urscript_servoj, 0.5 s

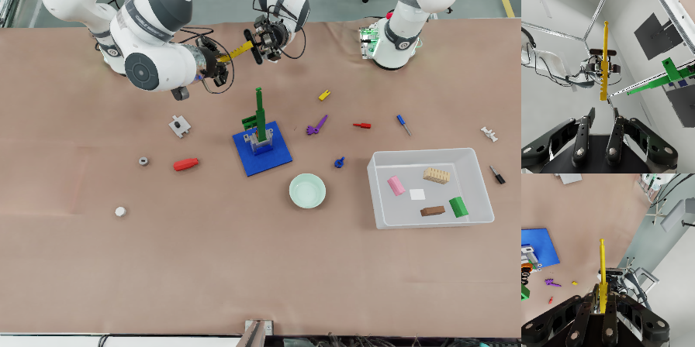R joints 60 5 -22 -114 43 93 98, 259 -82 314, -66 32 -68, -75 -41 52, 18. L joints -91 35 -6 -135 113 51 -40, 203 26 315, 74 -25 63, 67 38 -64, 40. Camera 871 50 1022, -35 -4 -94, 0 100 -4
servoj([1.0463, 0.0914, -0.3849, -1.9911, 0.7565, 1.6205, 1.7044]) # right
rq_move(202) # right
servoj([-1.5881, 0.6103, -0.1066, -2.3580, 1.9654, 0.8880, -0.6984]) # left
rq_move(137) # left

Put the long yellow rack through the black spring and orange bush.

servoj([1.0531, 0.0740, -0.3805, -1.9668, 0.7493, 1.5671, 1.7805]) # right
rq_move(255) # right
servoj([-1.6220, 0.6255, -0.0748, -2.3735, 2.0297, 0.8460, -0.6458]) # left
rq_move(136) # left
